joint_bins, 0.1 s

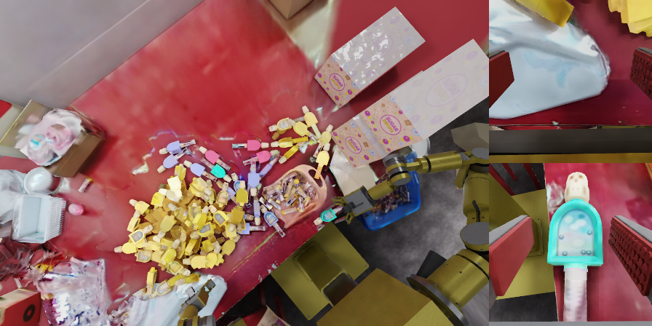R joints -73 36 -147 123 -113 52 -30, 263 -193 56, -3 63 -77, 98 -14 -14, 58. L joints -121 -83 108 -117 -24 143 -33, 406 441 127, 0 1 -100, 2 -100 -1, 83. Camera 603 42 1304, 8 -6 -100, -64 -77 0

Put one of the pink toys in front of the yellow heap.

157 120 101 129 139 116 133 255 128 128 128 128 128 128 128 255
